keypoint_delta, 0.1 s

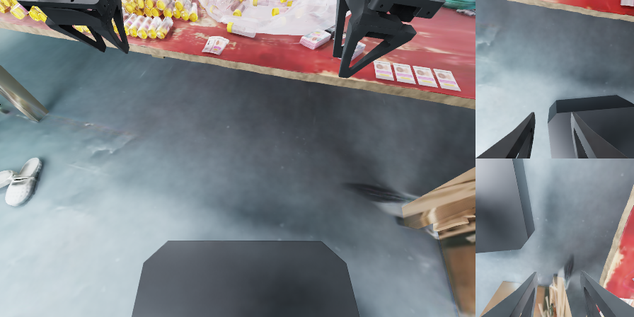R 153 163 260, -9 100 0, 8 0 100, 45. L -208 179 324, 2 97 26, 100 0 -9, 38. Base. Camera 275, 0 86 51, 100 -1 0

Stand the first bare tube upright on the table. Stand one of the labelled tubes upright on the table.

R500500500500500504500500496 L500500500496500500505500500 B510499500
